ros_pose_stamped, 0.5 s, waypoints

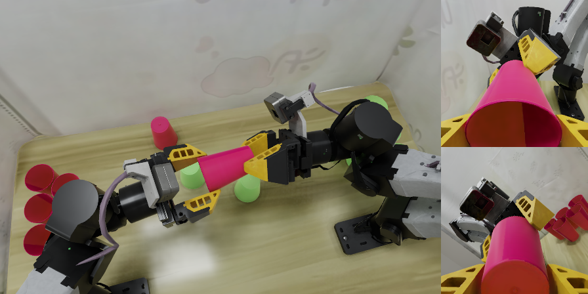R 151 -25 246, 4 100 9, 67 4 -74, 45. L 144 45 242, 12 -99 2, -99 -12 -4, 58. Camera -5 61 713, 37 -10 -92, -25 -97 0
right_pose: {position: {x: 0.1509, y: -0.0246, z: 0.2456}, orientation: {x: -0.633, y: -0.231, z: -0.279, w: 0.684}}
right_gripper: {position: 0.0446}
left_pose: {position: {x: 0.1442, y: 0.0446, z: 0.2424}, orientation: {x: 0.514, y: -0.475, z: 0.543, w: 0.465}}
left_gripper: {position: 0.0585}

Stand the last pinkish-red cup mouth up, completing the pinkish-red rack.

right_pose: {position: {x: 0.1606, y: -0.0284, z: 0.2550}, orientation: {x: -0.632, y: -0.245, z: -0.316, w: 0.664}}
right_gripper: {position: 0.0697}
left_pose: {position: {x: 0.1536, y: 0.0597, z: 0.2395}, orientation: {x: 0.543, y: -0.471, z: 0.542, w: 0.435}}
left_gripper: {position: 0.0480}
